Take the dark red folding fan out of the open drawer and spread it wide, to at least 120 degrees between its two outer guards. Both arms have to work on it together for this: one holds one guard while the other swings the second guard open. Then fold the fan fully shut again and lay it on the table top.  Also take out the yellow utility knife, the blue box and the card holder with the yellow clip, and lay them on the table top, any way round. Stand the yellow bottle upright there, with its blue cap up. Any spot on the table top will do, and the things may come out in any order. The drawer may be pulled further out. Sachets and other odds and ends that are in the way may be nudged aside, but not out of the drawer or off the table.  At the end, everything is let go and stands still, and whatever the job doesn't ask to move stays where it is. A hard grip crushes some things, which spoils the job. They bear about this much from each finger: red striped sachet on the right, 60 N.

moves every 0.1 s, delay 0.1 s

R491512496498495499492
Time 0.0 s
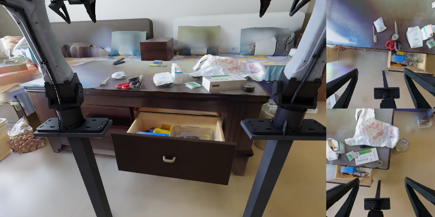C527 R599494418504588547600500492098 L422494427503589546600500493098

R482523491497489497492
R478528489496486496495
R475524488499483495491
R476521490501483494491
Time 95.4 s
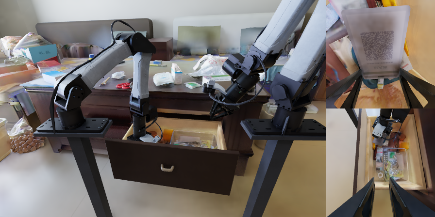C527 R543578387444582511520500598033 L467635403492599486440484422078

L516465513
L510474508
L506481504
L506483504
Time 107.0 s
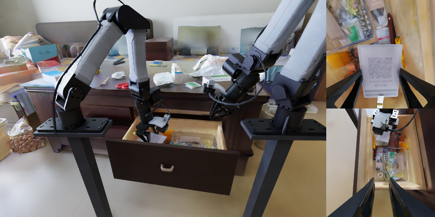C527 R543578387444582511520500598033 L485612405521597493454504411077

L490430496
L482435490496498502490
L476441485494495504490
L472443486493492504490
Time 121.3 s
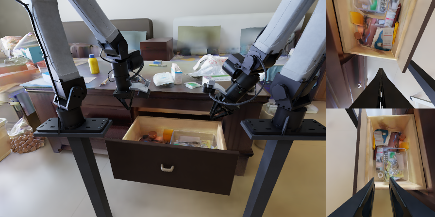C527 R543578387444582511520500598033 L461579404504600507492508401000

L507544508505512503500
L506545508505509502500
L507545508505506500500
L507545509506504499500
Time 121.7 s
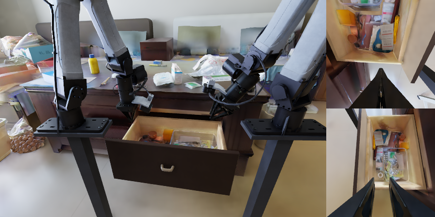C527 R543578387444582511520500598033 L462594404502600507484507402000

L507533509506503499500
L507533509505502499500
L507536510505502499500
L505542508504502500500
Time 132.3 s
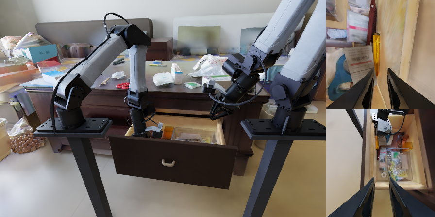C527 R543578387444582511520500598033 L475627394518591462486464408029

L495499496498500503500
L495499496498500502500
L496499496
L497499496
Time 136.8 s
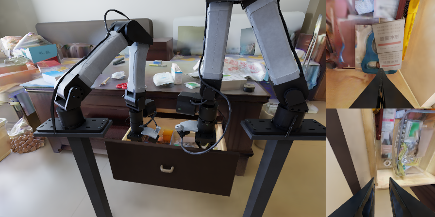C527 R535605372501599512520488597032 L467629404498600498482497402000

R503502472488500500500 L505528509506500496500
R503502472488500500500 L506526508505500496500
R503502472488500500500 L507521509506500496500
R503502472488500500500 L507518510506500495500
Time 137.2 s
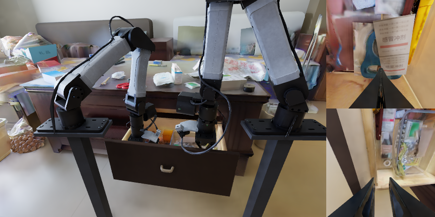C527 R535605372501599512520488597032 L466634404497600498482498402000

R503502472488500500500 L507518509506500496500
R503502472488500500500 L506516508505500496500
R503502472488500501500 L506513507505500496500
R503502472488500500500 L507510513507500495500
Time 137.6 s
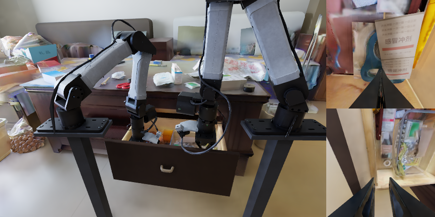C527 R535605372501599512520488597032 L467637404497600499482498402000

R503502472488500500500 L508510518509500495500
R503502472488500500500 L509510523510500495500
R503502472488500500500 L508510526511500495500
R503502472488500500500 L507509527511500495500
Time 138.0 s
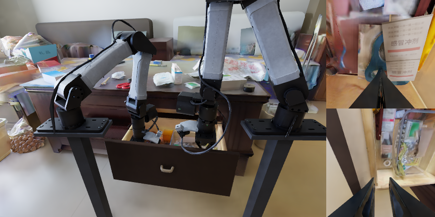C527 R535605372501599512520488597032 L468637408499600503482503402000

R503502472488500500500 L506509527511501495500
R503502472488500500500 L505509528511501495500
R503502472488500500500 L505509529512501495500
R503502472488500500500 L505509529512501496500
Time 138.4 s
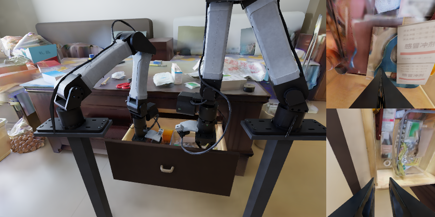C527 R535605372501599512520488597032 L470637413500600509482509402000

R503502472488500500500 L505509529512501496500
R503502472488500500500 L504508524510501496500
R503502472488500500500 L502508518508501496500
R503502472488500500500 L501499513506501497500
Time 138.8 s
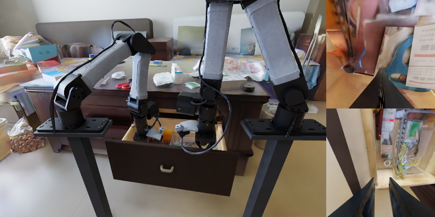C527 R535605372501599512520488597032 L471637417501599514482514403000

R503502472488500500500 L501491510504501497500
R503502472488500500500 L501480500499500496500
R503502472488500500500 L503469492495500494500
R503502472488500500500 L504473494496500494500
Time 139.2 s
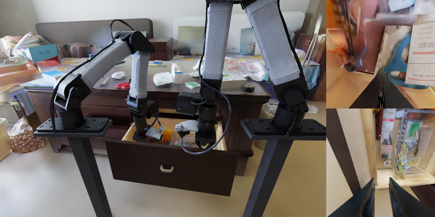C527 R535605372501599512520488597032 L469633416500599512481512402000

R505500482488500500500 L508480487490499493514
R507499492488500500500 L509489476484498492511
R509497501488500500500 L510492465478497492520
R510496509490499500500 L513492462476496490511
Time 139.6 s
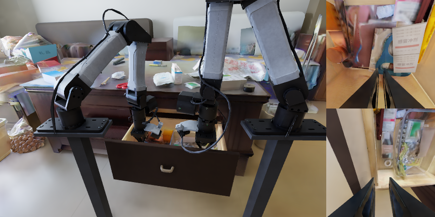C527 R535605372500600506521494598032 L469628409501600499482499402016

R508495509494498499500 L513494474482497491506
R504495504497496499500 L514496476483497491505
R501495499498496499500 L514497479485497491505
R501496498498497499500 L514498478485497491500
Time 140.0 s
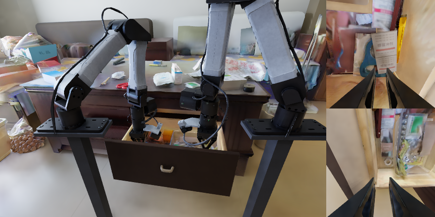C527 R537605375500600502522499598032 L470626400504598481484481403027

R501496498499498499500 L511499483489497492500
R501496499 L509501484489497492500
R501496499 L508503485490497493500
R501498500 L507504485490498493500
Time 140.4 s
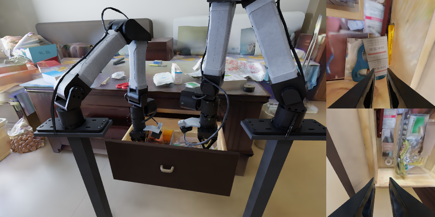C527 R537604374500600501521499598032 L472625396507596472485473405027

L506505485491498494500
L503507484490498494500
L502508482490498495500
L501509482490498495500
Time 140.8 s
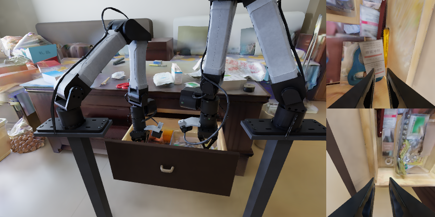C527 R537604374501600501520499598032 L473625394510594466486468406027

L501508483491499495500
L502507487493499495500
L502507490495499495500
L502507492496499495500
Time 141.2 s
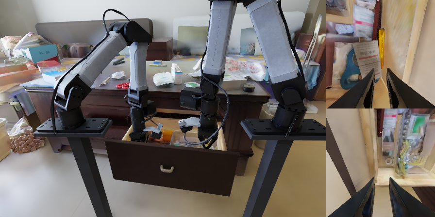C527 R537604374501600501520499598032 L472625391510592463486464408027

L502508493496499496500
L502508493496499496500
L502508493496499496500
L501506494497499496500
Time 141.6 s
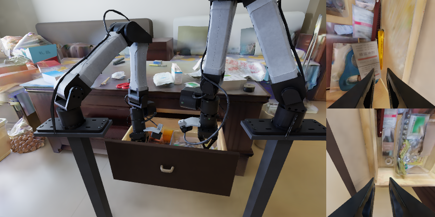C527 R537604374501600501520499598032 L472626390511591460487462409027

L502504499499500496500
L504502503501500497500
L503502504502500497500
L503502504
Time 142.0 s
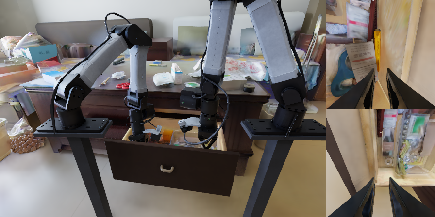C527 R537604374501600501520499598032 L473626389513590458486460409027

L502501503
hold
hold
hold
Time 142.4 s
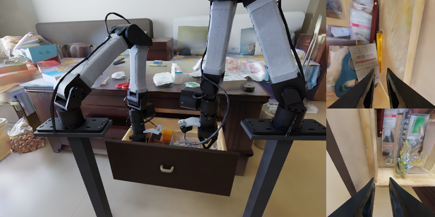C527 R537604374501600501520499598032 L473627390515590460485462409027

L498500499
L498500499
hold
L514501497
L529503495500501501500
L528503495
L536503493
L535503491
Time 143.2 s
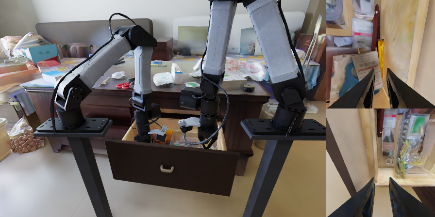C527 R537604374501600501520499598032 L481628389514591461482463409027

L529503491498498502500
L524509487497498502500
L516513486497497503500
L510513487497497503500
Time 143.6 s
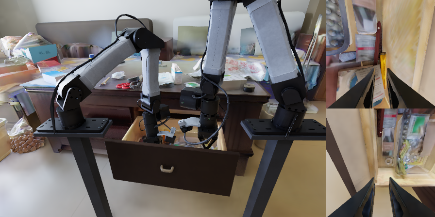C527 R537604374501600501520499598032 L489631388514591461482463409027

L507512489498498502500
L508511493
L509509498
L509509497
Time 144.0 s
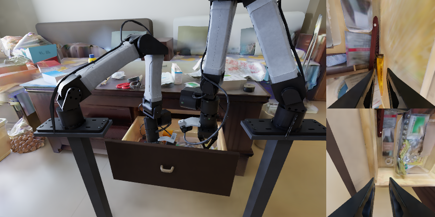C527 R537604374500600501520499598032 L488635384512590459484460409027

L509508497
L510508497
L509509496
L509509496
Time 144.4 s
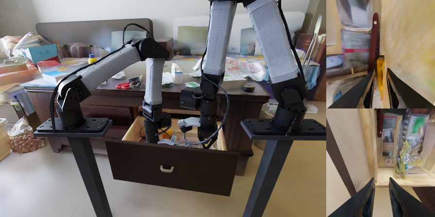C527 R537604374500600501520499598032 L488637384512590459484461409027

L508509496
L508507497
L507506498
L506505498
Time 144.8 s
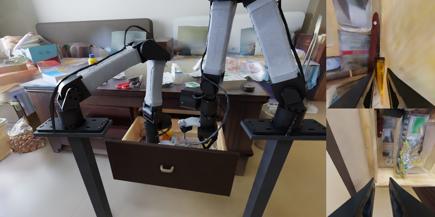C527 R537604374500600501520499598032 L488638383513590458485460410027

L506505498
L506505498
L506505498
L504504498
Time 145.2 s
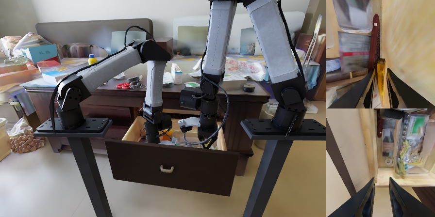C527 R537604374500600501520499598032 L490639383514590459484461409027

L500502498
L497501498
L496501498
L496501498
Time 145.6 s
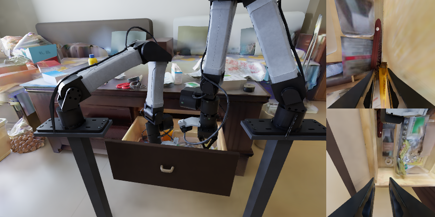C527 R537604374500600501520499598032 L491639383515590460484462409027

L496501498
L496500498
L496500498
L496500498
L496500498
L496500498
L496501497
L496502497
L496503497500500501494
L496503497500500501494
L496503497500500501495
L498504498
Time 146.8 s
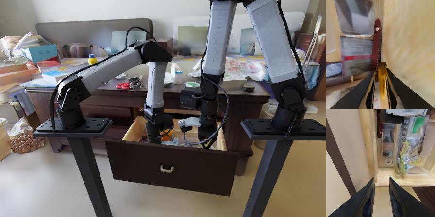C527 R537604374500600501520499598032 L491639383515590459485461409023

L498504499
L498504499
L498504499501501500478
L498504499501501500478
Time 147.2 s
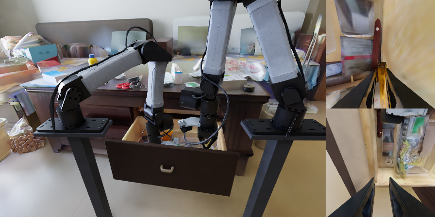C527 R537604374500600501520499598032 L491639382515590458485460409017

L498503501502501500485
L497503502502501500485
L497503502502501500485
L497503501
L497503502
L497503502
L497503502
L497503502
L497503502
L497503502
L497503502
L497503502
L497503502
L497503502
L497503502
L497503502
L498498504
L498494506
L498490508
L498486510
L498482513
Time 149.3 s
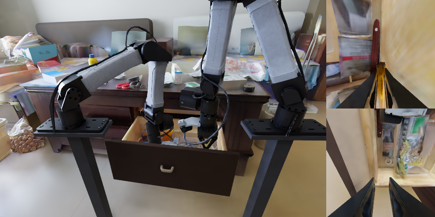C527 R537604374500600501520499598032 L491639382515590458485460409016

L498478514
L499472518
L501467521
L502461525
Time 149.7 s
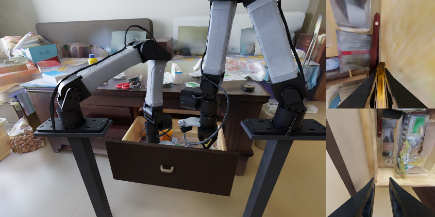C527 R537604374500600501520499598032 L487637383510590458485460410016

L503457530501500496490
L503456533502500495490
L501456533502500495490
L503465526502500495490
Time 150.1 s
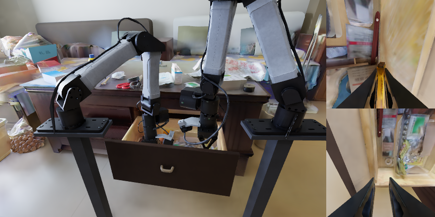C527 R537604374500600501520499598032 L484629388510590457486459410016

L505472520502501496490
L507479515502501496490
L508481514502501496490
L510481515503500495490
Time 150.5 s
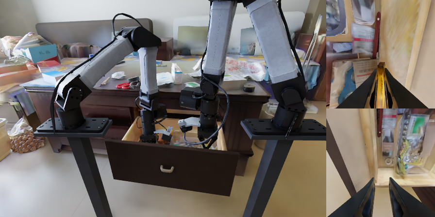C527 R537604374500600501520499598032 L483627389509590457486458410016

L511481516503500495490
L511483516503499495490
L510487513503499496490
L506493507501499497490
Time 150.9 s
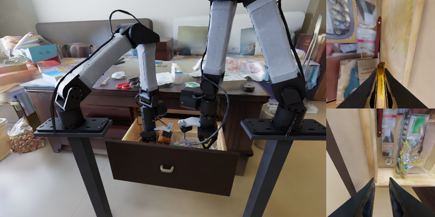C527 R537604374500600501520499598032 L485623392512590459485461409016

L503497502
hold
hold
L503500500
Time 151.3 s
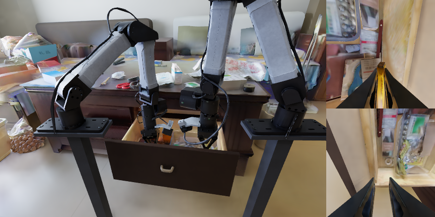C527 R537604374500600501520499598032 L485622393512590459485461409016

L503500500
L503500500
L503500500
L503500501
L502500501
hold
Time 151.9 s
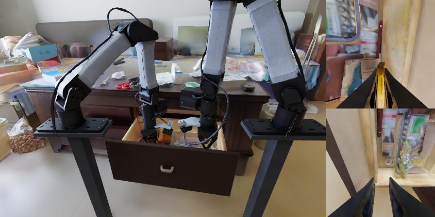C527 R537604374500600501520499598032 L485622392513590459485461409016

hold
hold
L496487501503500500490
L491473501505500499490
L486460500507500499490
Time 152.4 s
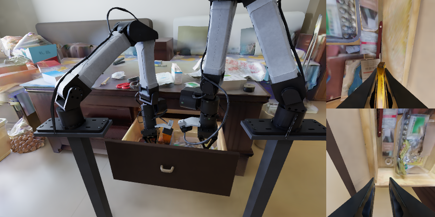C527 R537604374500600501520499598032 L485620392514590459484461409016

L488467503506500499490
L487469505507501500490
L482470502506501503490
L477463498506501504490
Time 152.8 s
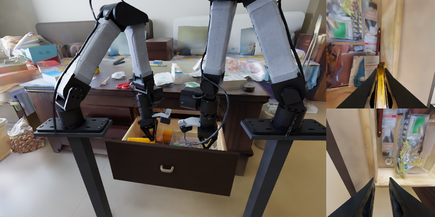C527 R537604374500600501520499598032 L483607393519592465484468407016

L481471500506502504490
L483470502507502504490
L480470500506502505490
L477464499506501505490
